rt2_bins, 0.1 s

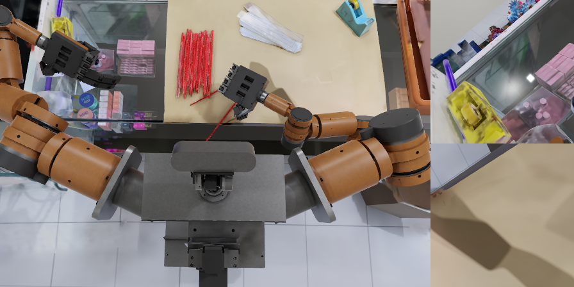R 306 -82 38, -2 -17 -99, -94 -34 8, 35, tips -94 -78 145, -95 -112 145, -70 -128 146, -37 -90 43, -19 -109 35. L 439 511 90, 57 1 -82, 2 -100 0, 151, tips -94 46 167, -183 207 115, -159 232 111, -37 90 43, -19 109 34. Camera -146 -6 1270, 22 1 -98, 1 -100 0

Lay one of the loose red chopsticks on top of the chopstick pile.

0 111 142 126 132 127 148 196 128 128 128 128 128 128 128 128 128 128 128 128 128 128 128 128 128 128 128 128 128 0 128 128 128 128 128 128 128 128 128 128 128 128 128 128 128
